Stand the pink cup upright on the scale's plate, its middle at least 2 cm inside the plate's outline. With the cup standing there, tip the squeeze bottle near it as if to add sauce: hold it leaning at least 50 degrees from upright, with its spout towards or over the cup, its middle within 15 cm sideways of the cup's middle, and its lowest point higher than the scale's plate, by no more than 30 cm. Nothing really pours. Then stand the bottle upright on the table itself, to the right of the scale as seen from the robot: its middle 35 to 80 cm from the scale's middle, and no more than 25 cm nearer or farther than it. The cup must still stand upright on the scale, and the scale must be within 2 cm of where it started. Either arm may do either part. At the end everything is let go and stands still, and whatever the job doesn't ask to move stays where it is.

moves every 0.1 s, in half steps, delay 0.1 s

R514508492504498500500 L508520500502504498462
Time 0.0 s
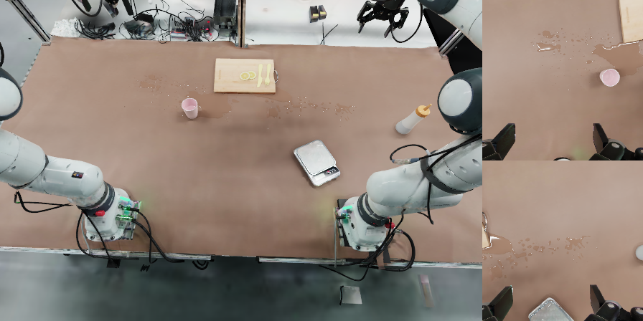C566 R619654448502600500597498476085e624591329 L386632442498600499599502483085e364589329

R525516483506498500500 L516540497504508496462
R549528466512494502500 L532574495508518492463
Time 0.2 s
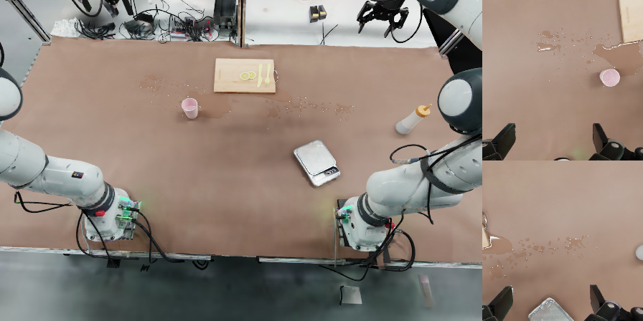C566 R619656448502600500597498476085e624591329 L386634443498600499598502483070e364589329

R568534450518492501500 L546600486510528488478
R591544425526488501500 L559630474515540481492
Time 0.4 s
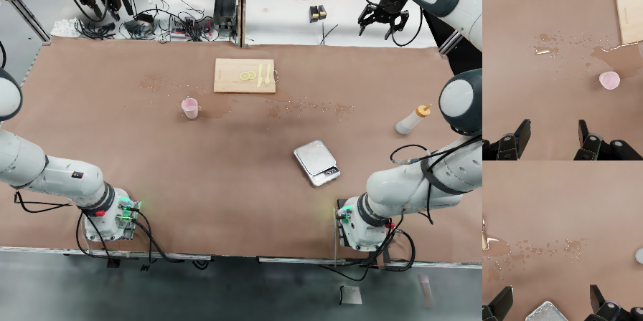C566 R624659448502600503597499478085e624590326 L389641445500600501597500477047e364589328

R603550404534486503500 L567650464519548477500
R612560386540482505500 L568666456523554473500
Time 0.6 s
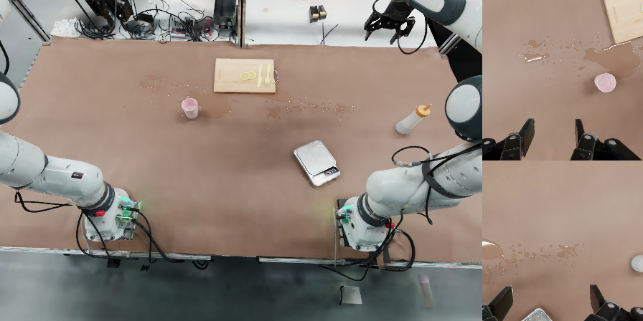C566 R632663445503599510598499481085e625589318 L395652445506600504594496466047e364589325

R614568374546480506500 L568672452525558471500
R617576368550478506500 L566674452527560471500
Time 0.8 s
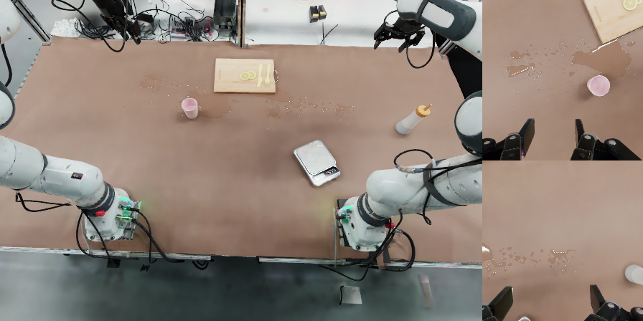C566 R642668439501598520599501486085e625588307 L401666444514599508587492452047e363589322

R619580368554476508500 L566672456529562471500
R616578372556476508500 L565666462527560471500
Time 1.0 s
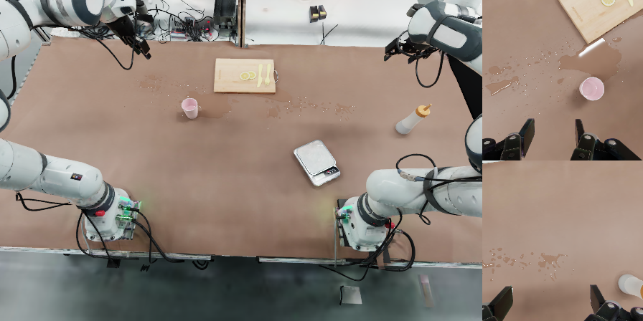C566 R653674430499595532600504493085e626589296 L407681442523596512578489438047e363588321

R612574378558476506500 L565660470527558473500
R596566393554476506500 L559648482523550477500
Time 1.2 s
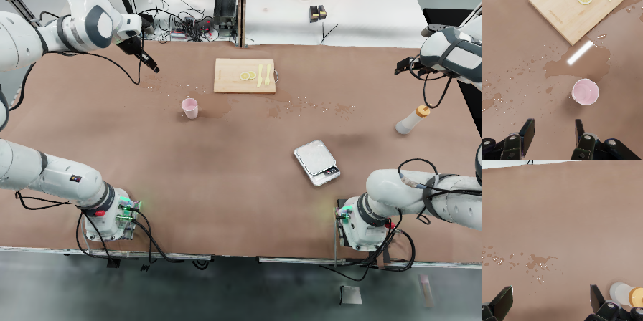C566 R666682421496590544600505500085e628591286 L412693439533593514566487426047e363589322

R577556407552478508500 L558642496519542481500
R559544426548478508500 L552626506516532487500
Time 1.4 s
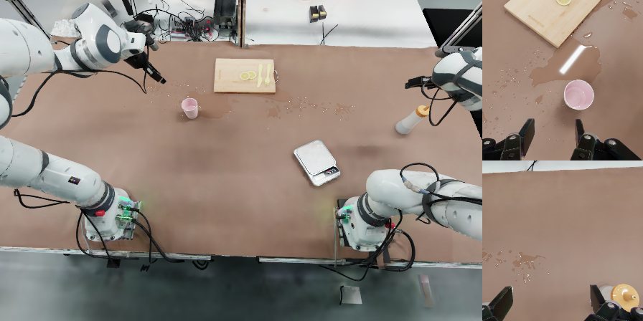C566 R676688412493584553600504506085e633593278 L416704437541590514556488418047e364589327

R554536440546480508500 L546612512512526492500
R550530448544480508500 L539592517508516496500
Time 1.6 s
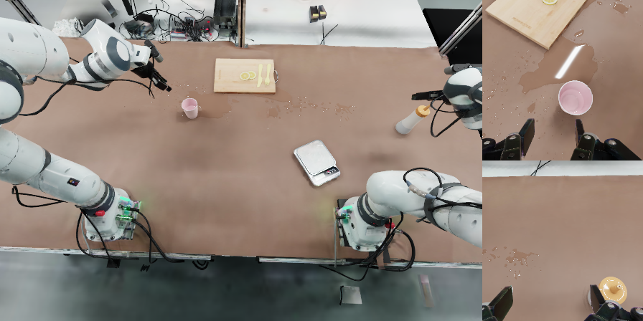C566 R683693406490579560599504511085e638597272 L419714436544589514550489414047e367590333

R552526454544482508500 L535574521506508498500
R556526454544482508500 L531548523504504498500
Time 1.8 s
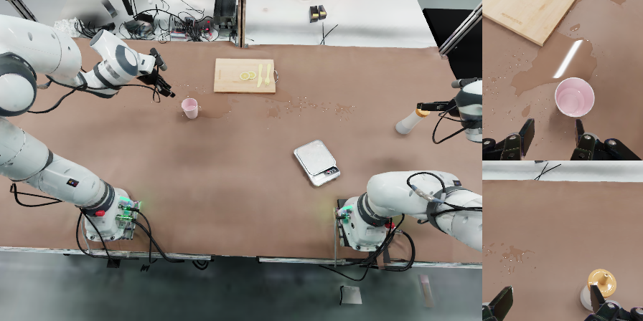C566 R689698401486574566599504516085e644601266 L421722436545589513547489413047e370592338

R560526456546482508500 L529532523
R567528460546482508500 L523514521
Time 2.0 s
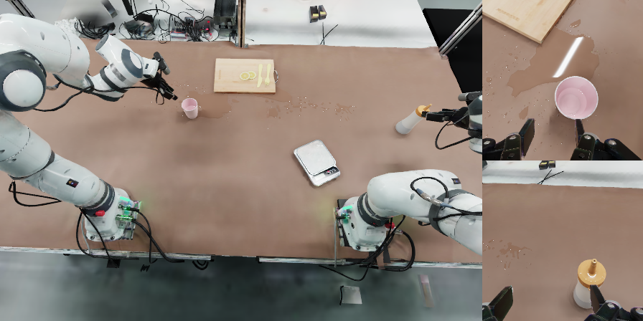C566 R695703395483568571598503520085e649606261 L422725437544589512547489412047e371593342

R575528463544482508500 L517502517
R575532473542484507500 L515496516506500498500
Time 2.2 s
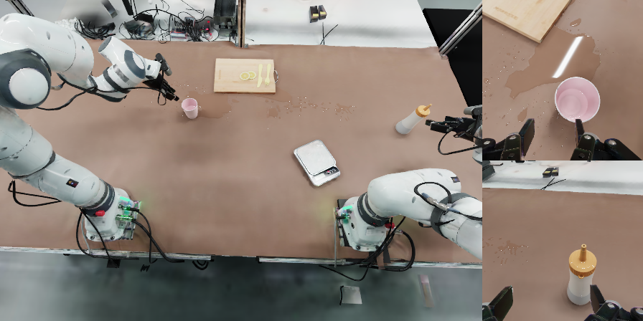C566 R701707390479561576597502524085e654612256 L423726437545589512547489412047e372594343

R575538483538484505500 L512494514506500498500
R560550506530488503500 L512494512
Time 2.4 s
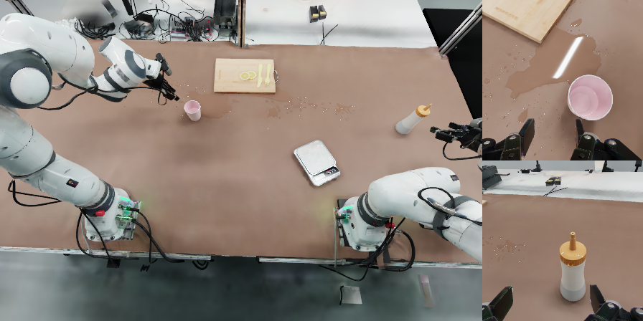C566 R707712386477555580596501527085e659619252 L423726438545589513547489412047e372594343

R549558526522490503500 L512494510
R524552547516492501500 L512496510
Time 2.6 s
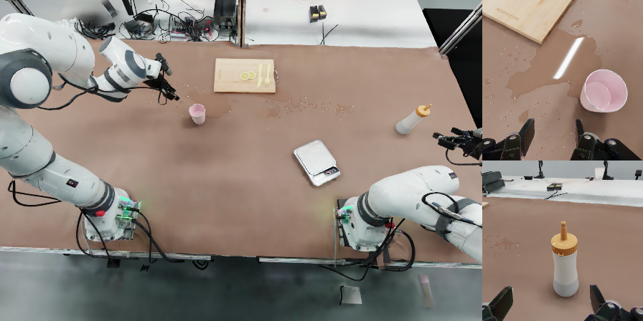C566 R711718385475551582596500529085e665625251 L423726438545588513547490412047e372594343

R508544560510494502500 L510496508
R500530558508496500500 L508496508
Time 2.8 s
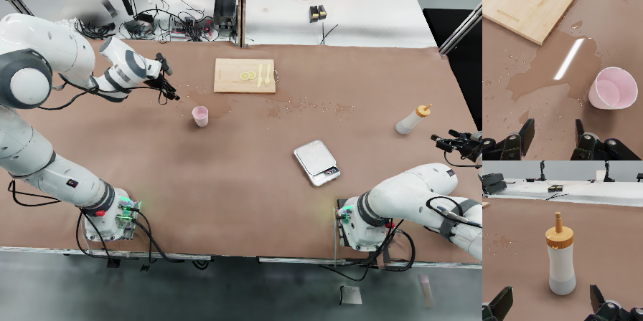C566 R712722388473549583595501531085e671628252 L424726438545588514547490412047e372594343

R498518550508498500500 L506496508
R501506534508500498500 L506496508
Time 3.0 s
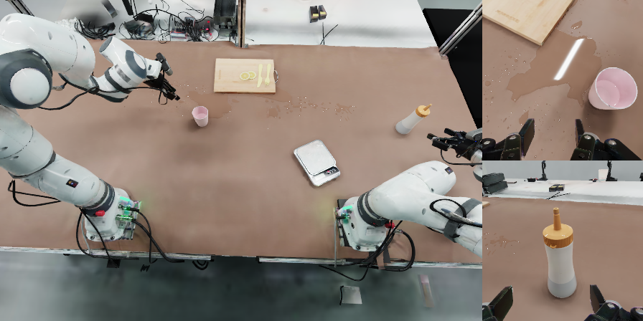C566 R711725391472550582595502532085e674630254 L424726438545588514547490412047e372594343

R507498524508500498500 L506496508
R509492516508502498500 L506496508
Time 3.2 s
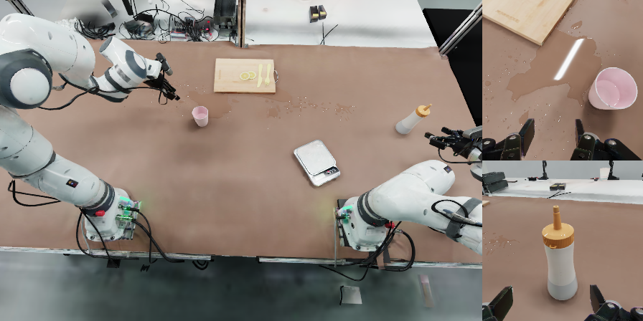C566 R711726392472550582595502532085e676631255 L424726438545588514547490412047e372594343

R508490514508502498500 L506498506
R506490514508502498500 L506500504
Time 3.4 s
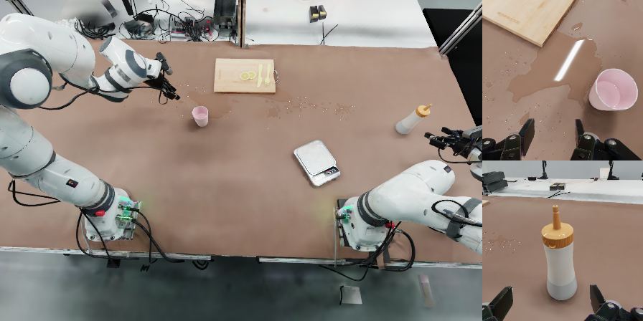C566 R711726392472550582595501532085e676631255 L424725439545588514547490412047e373594343

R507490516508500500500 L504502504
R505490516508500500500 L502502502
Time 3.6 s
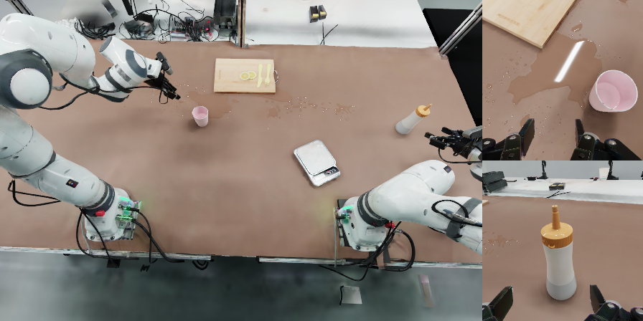C566 R711726392472550582595501532085e676631255 L425725439545588515546491412047e373594343

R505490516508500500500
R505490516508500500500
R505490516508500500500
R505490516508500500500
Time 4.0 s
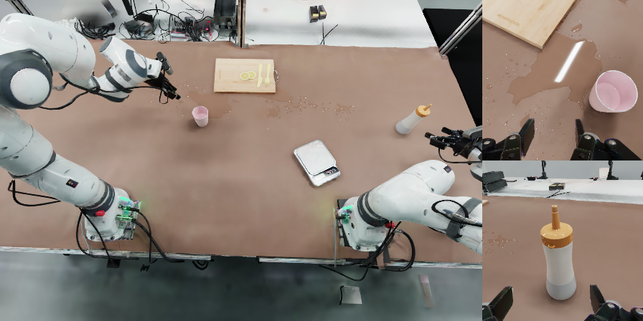C566 R711726392472550582595501532085e676631255 L425725439545588515546491412047e373594343

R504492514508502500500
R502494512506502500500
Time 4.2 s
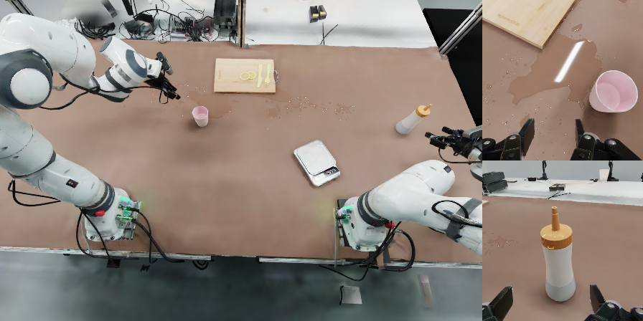C566 R712725393472548583595500532085e676632254 L425725439545588515546491412047e373594343

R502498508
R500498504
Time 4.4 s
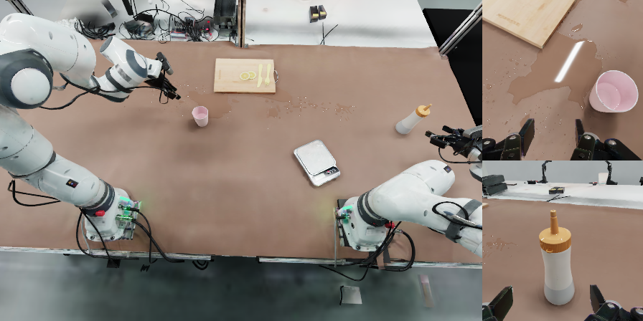C566 R712725394472547584595500532085e677634253 L425726439545588515546491412047e373594343

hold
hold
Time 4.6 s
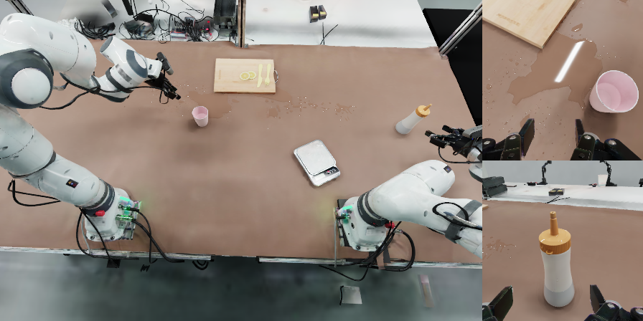C566 R712725394472547584595500532085e677634253 L425726439545588515546491412047e373594344

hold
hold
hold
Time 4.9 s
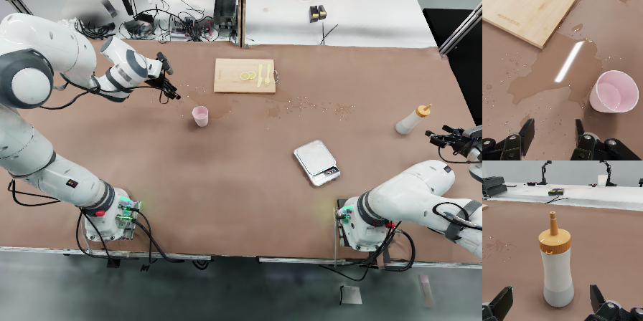C566 R712725394472547584595500531085e677634253 L425726439545588515546491412047e373594344

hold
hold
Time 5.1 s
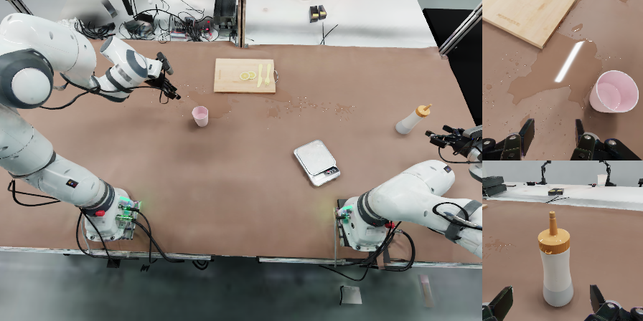C566 R712725394473547584595500531085e677634253 L425726439545588515546491412047e373594344

hold
R493512522 L518502487
R485524543 L535502473
R474540571 L560506454
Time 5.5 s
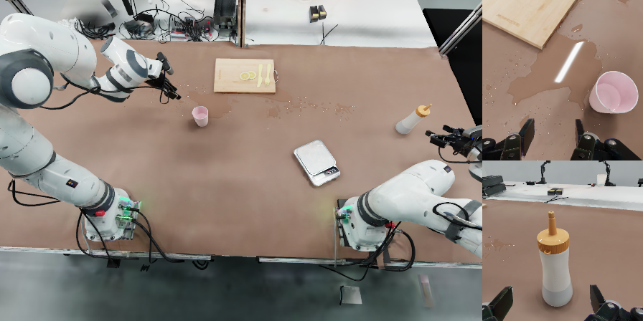C566 R712725395473547584595499531085e678635254 L427725439546588515546491412047e373594343

R465552593 L576512437
R465554595 L574526437
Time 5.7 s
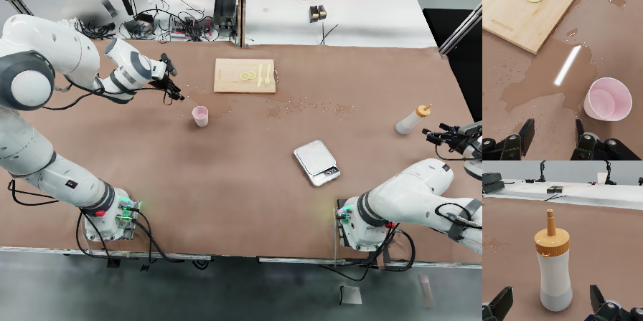C566 R709729401473548583595498531085e683637258 L433726436546587515545491411047e375594343

R471550589 L566538444
R485542575 L545548464
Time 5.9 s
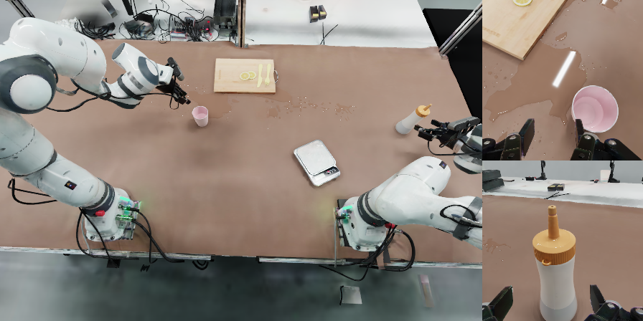C566 R705733409473548583595499532085e689641263 L440727431547587515545491411047e377594343

R492536562 L531554483
R500528546 L522554497
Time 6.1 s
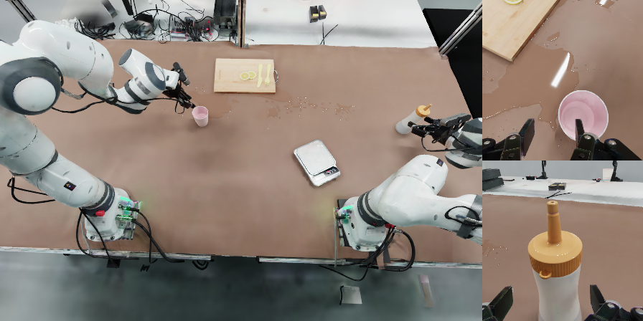C566 R703736414472548583595499532085e693644267 L443731428546588515546491412047e379595344

R503522536 L522552509
R507512520 L525552515
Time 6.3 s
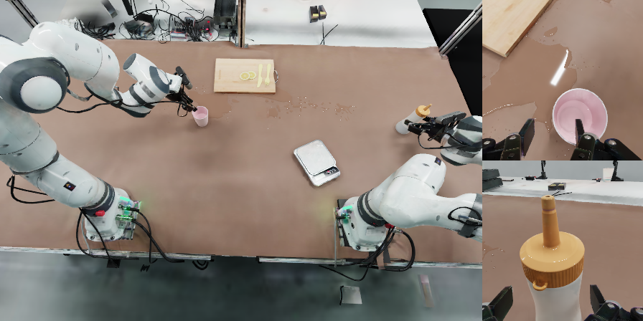C566 R703738417472548583595499532085e695646270 L444735428545588514546490412047e381597347

R510506510 L527552517
R512504502 L525544515
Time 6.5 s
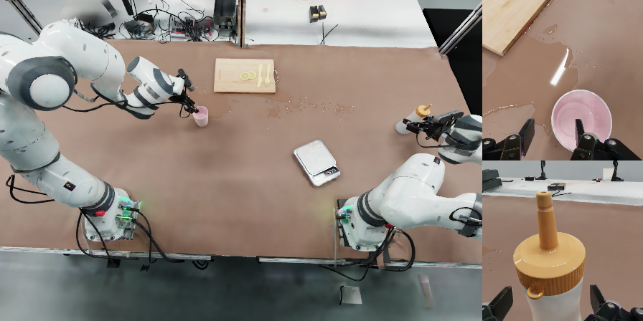C566 R702738419472547584595500532085e696648271 L446739429545588514546490412047e383599350

R512502498 L520536513
R510502498500502500460 L512518512500500500460
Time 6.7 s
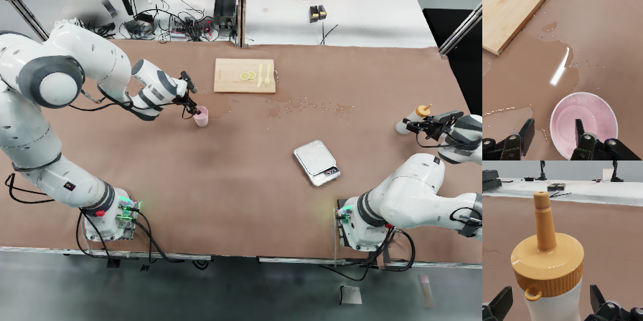C566 R703738419472547584595500532085e696648271 L447742429545588514546490412047e385601353

R508502498500500500460 L506504510500500498460
R508502498500500500460 L502494508500500498460
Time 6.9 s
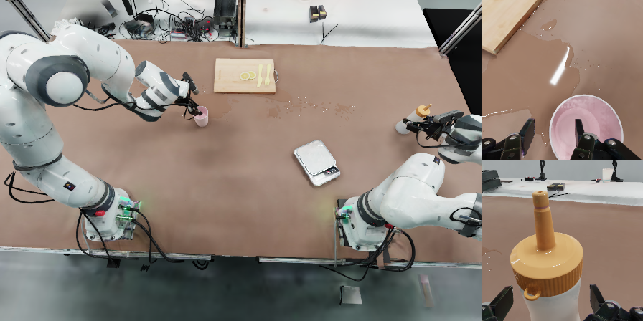C566 R703738419472547584595499532067e696648271 L448744430545588514546490412032e386602354

R508502498500500500460 L500488504500500498468
R508502498500502502460 L498488504500500498482
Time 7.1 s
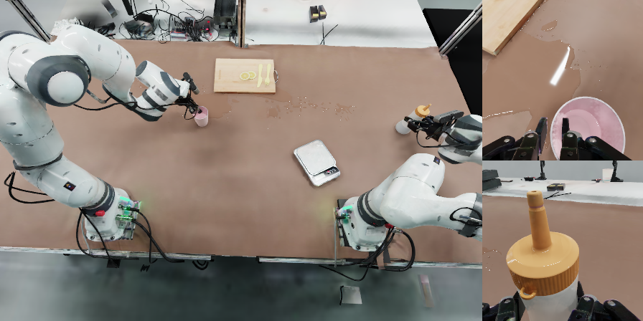C566 R703738419472547584595499532045e696648271 L449744430545588514546490412007e386602354

R508502498500500500460 L498486502500500498493
R506502498500500502460 L498484502500500500494
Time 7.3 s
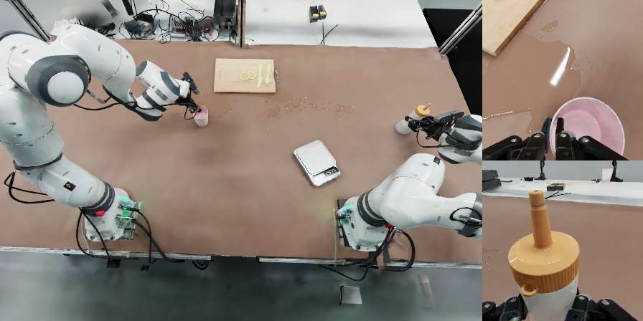C566 R703738419472547584595499532043e696648271 L449744430545588514546490412007e386602354

R506502498500500502460 L498482502500500500494
R506482498500500502460 L498462502
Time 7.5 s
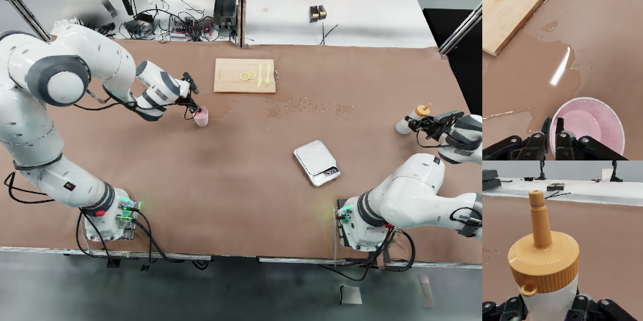C566 R703738419472547584595499532043e696648271 L449744430545588514546490412006e386602354

R506462498 L498440502
R506440498 L498418500
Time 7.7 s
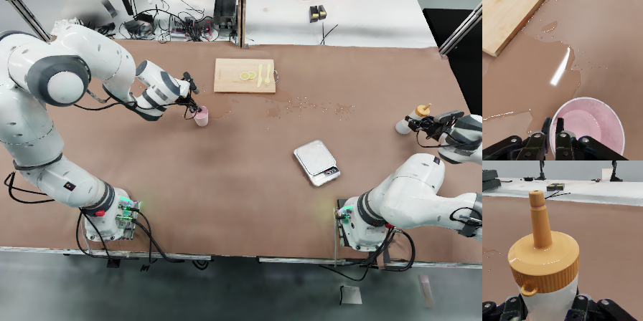C566 R703738419472547584595500531043e696648271 L449743431545588514546491412006e386602354

R504422496 L496402496
R502424490 L494404486
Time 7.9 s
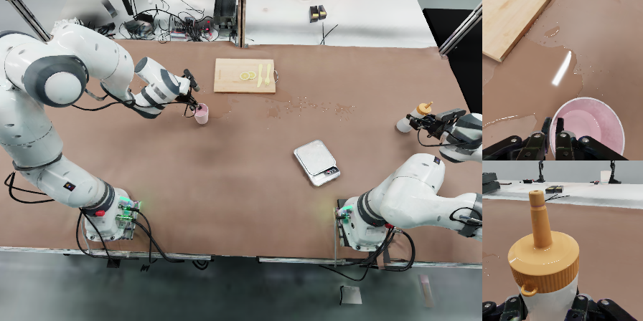C566 R704733421473545585595500531043e696647271 L450738433545588516546492412006e385600352

R497434482 L489414478
R491460476494498498490 L485440471
